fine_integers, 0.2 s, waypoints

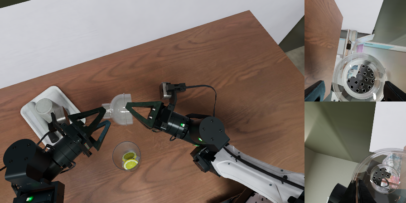R 345 -34 312, 63 74 25, 26 10 -96, 4. L 357 47 275, 46 -88 -14, 15 -7 99, 64. Camera 155 -14 760, 38 -14 -91, -37 -93 0
34518,-3413,31171,-12999,3856,-7132,385,35730,4689,27483,16423,4935,2917,6442

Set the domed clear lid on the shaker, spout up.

34525,-3412,31156,-13002,3859,-7131,0,36827,4058,28076,16370,5014,3116,5888
